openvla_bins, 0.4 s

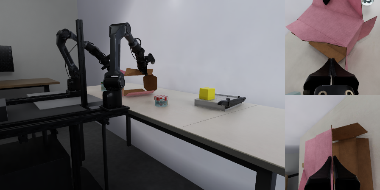R 10 -168 1442, 16 48 86, 36 79 -51, 3. L -213 -179 1528, 70 72 -2, -42 39 -82, 0. Camera 271, -1 -98 -18

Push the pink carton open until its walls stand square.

128 124 141 95 93 96 0 128 128 128 128 128 128 0
